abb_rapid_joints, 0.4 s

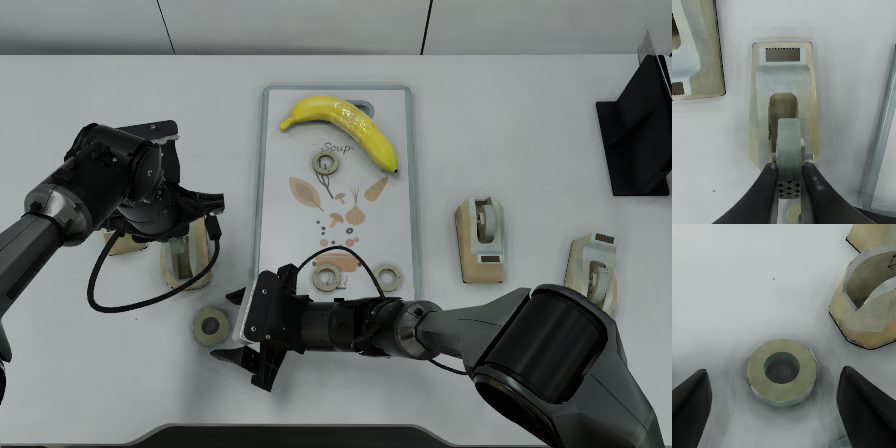R joints 52 127 -58 -44 -36 21, 237 139 39, 14 84 -53, 99 -17 -1, 66. L joints -17 100 -67 3 55 -28, 335 208 116, 12 1 -99, 15 -99 1, 11. Camera 5 1 875, 41 1 -91, 1 -100 0
T_ROB_R: MoveAbsJ [52.5,127.1,-58.1,-43.6,-36.1,21.0], vmax, fine, tool0;
T_ROB_R: g_MoveTo 65.9;
T_ROB_L: MoveAbsJ [-17.4,100.3,-67.3,2.9,54.6,-28.0], vmax, fine, tool0;
T_ROB_L: g_MoveTo 11.4;

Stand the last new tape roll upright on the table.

T_ROB_R: MoveAbsJ [52.5,127.2,-58.2,-43.7,-36.1,21.0], vmax, fine, tool0;
T_ROB_R: g_MoveTo 66.4;
T_ROB_L: MoveAbsJ [-16.7,100.3,-67.3,3.7,54.4,-28.7], vmax, fine, tool0;
T_ROB_L: g_MoveTo 0.0;
